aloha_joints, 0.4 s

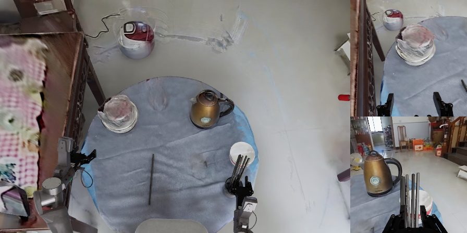R joints -37 47 -28 -109 21 -32 -53, 328 -318 196, 97 -21 -11, -22 -97 -6, 26. L joints 7 18 -21 -117 4 55 -42, 468 337 264, 78 -22 -59, -25 -97 3, 70. Camera 38 -11 1358, 46 -3 -89, -6 -100 0
[0.128, 0.322, -0.359, -2.035, 0.065, 0.968, -0.741, 1.00, -0.639, 0.812, -0.495, -1.906, 0.361, -0.564, -0.928, 0.38]

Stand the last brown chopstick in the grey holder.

[0.128, 0.322, -0.359, -2.035, 0.065, 0.968, -0.741, 1.00, -0.712, 0.883, -0.528, -2.087, 0.461, -0.380, -0.915, 0.38]
